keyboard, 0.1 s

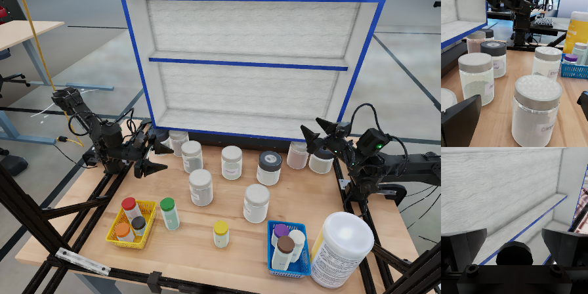R 296 491 672, -58 -21 79, -79 -8 -60, 80. L -192 570 598, 98 16 -8, -7 -8 -99, 79. Camera 740, -1 66 75, 100 2 0

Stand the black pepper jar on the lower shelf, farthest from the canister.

L> d1 f4 w3 i1 q1 j1
